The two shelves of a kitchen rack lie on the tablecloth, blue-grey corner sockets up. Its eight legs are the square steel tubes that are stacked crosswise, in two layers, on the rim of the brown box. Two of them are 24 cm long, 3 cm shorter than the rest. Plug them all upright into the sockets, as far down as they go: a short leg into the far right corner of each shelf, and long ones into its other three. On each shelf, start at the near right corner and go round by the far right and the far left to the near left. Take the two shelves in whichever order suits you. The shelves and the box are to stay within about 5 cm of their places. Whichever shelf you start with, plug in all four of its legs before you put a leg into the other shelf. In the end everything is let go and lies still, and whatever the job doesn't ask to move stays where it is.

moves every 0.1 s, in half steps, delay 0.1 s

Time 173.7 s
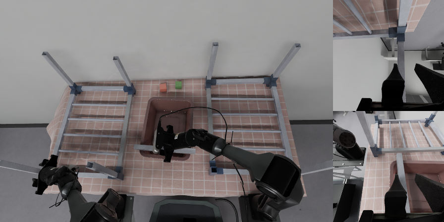C565 R470702301429570509510498599045 L351696277416551517480499402049

hold
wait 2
R482518502
R464534502499502502500
R448550506
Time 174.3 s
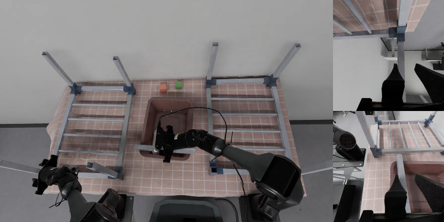C565 R469702301428569509511499599045 L351696277416551517480499402049

R441560508
R450548510
R463536509
R478522507
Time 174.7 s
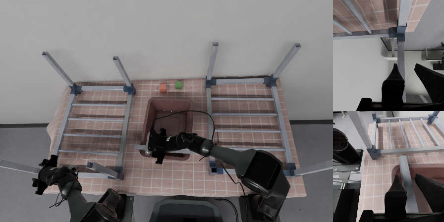C565 R461710301428569509513500599045 L351696277416551517480499402049

R488514504
R493508503501498498460
R495508504501498498460
R495508504501498498470
